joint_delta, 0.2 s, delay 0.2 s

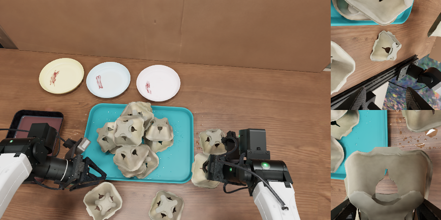R joints 2 70 50 -55 -20 7, 242 -187 144, 24 35 -91, -1 -93 -36, 59. L joints 7 75 48 -72 51 0, 184 142 164, -1 -78 -62, 19 -61 77, 39. Camera 51 -42 847, 47 2 -88, 7 -100 2

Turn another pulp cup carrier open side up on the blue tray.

R551365406639349685460 L459517563461541230499
